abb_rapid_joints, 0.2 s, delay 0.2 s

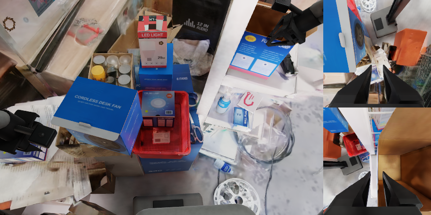R joints -88 49 -78 -49 44 9 -76, 540 -335 546, 23 47 -86, 91 -42 1, 30. L joints -105 100 -100 -105 11 -25 -80, 240 364 495, -6 -19 -98, -95 32 0, 27. Camera 44 49 1023, 48 -3 -87, -5 -100 0
T_ROB_R: MoveAbsJ [-88.4,48.7,-78.4,-49.2,44.5,9.1,-75.6], vmax, fine, tool0;
T_ROB_R: g_MoveTo 29.7;
T_ROB_L: MoveAbsJ [-104.9,99.5,-100.4,-104.7,10.8,-25.2,-80.1], vmax, fine, tool0;
T_ROB_L: g_MoveTo 27.2;

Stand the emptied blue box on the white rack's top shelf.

T_ROB_R: MoveAbsJ [-99.0,60.6,-85.8,-64.6,48.6,13.4,-75.0], vmax, fine, tool0;
T_ROB_R: g_MoveTo 30.0;
T_ROB_L: g_MoveTo 27.5;
